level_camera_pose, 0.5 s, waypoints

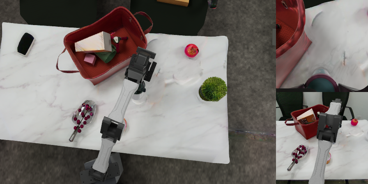R 15 1446 346, 18 88 43, 92 0 -38, 74. Camera 1534, 0 99 17, 100 0 0
R504862336518588543592500462074

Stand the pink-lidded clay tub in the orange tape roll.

R504861337518588544593499463074
